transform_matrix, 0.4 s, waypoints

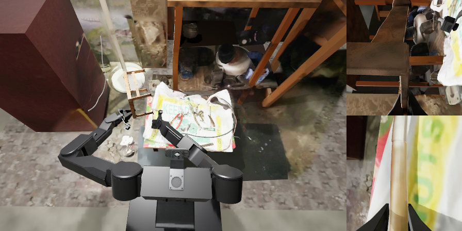R 502 174 32, 42 49 -76, 15 -87 -48, 20. L 492 292 239, 58 -81 -1, -1 0 -100, 4. Camera -136 12 1262, 51 1 -86, 3 -100 0
right matrix: 0.894 0.145 0.423 0.502 -0.090 -0.867 0.489 0.174 0.438 -0.476 -0.763 0.032; gripper: 0.020
left matrix: -0.815 -0.014 0.580 0.492 -0.580 0.004 -0.815 0.292 0.009 -1.000 -0.012 0.239; gripper: 0.004

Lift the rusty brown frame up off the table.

right matrix: 0.893 0.154 0.424 0.502 -0.081 -0.870 0.487 0.175 0.443 -0.469 -0.764 0.033; gripper: 0.040
left matrix: -0.815 -0.011 0.579 0.492 -0.579 0.002 -0.816 0.292 0.008 -1.000 -0.008 0.239; gripper: 0.000
